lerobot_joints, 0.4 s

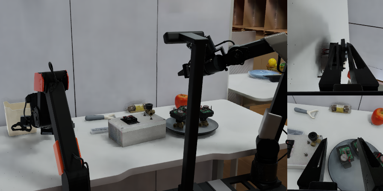R joints 54 77 -58 9 -41 19, 272 -149 252, 93 15 -34, 16 -99 0, 44. L joints 7 125 -51 -50 -31 -77, 509 315 39, 84 -40 -38, 34 -16 93, 13. Camera -902 494 528, 89 -36 -26, -38 -93 0
{"right_j1.pos": 53.8, "right_j2.pos": 77.0, "right_j3.pos": -58.3, "right_j4.pos": 8.8, "right_j5.pos": -40.9, "right_j6.pos": 19.2, "right_grip.pos": 47, "left_j1.pos": 6.8, "left_j2.pos": 124.9, "left_j3.pos": -50.7, "left_j4.pos": -49.6, "left_j5.pos": -30.7, "left_j6.pos": -77.4, "left_grip.pos": 14}

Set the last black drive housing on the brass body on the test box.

{"right_j1.pos": 53.8, "right_j2.pos": 77.0, "right_j3.pos": -58.3, "right_j4.pos": 8.8, "right_j5.pos": -40.9, "right_j6.pos": 19.2, "right_grip.pos": 47, "left_j1.pos": 6.3, "left_j2.pos": 124.8, "left_j3.pos": -50.9, "left_j4.pos": -49.5, "left_j5.pos": -30.3, "left_j6.pos": -77.6, "left_grip.pos": 0}
